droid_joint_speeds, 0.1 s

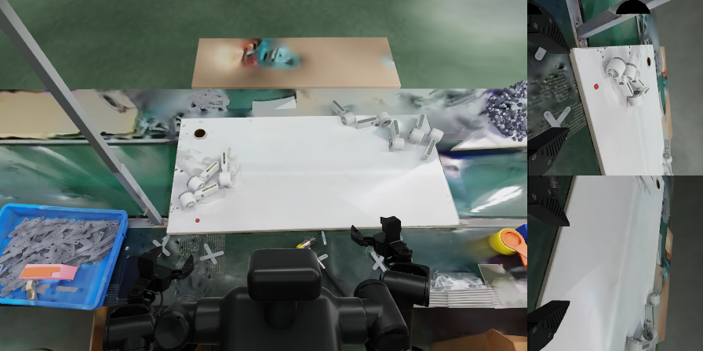R joints 29 -11 -35 -156 -6 69 43, 367 -343 105, 77 21 -60, 27 -96 0, 108. L joints 61 11 49 -155 30 37 -32, 274 336 101, 79 -23 -57, -29 -96 -1, 108. Camera -98 33 1222, 52 0 -86, -2 -100 -1

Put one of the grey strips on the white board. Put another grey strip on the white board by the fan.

[0.01, -0.37, 0.11, -0.09, -0.01, 0.41, 0.15, 0.05, -0.04, 0.28, -0.03, -0.09, 0.00, 0.39, 0.08, 0.05]
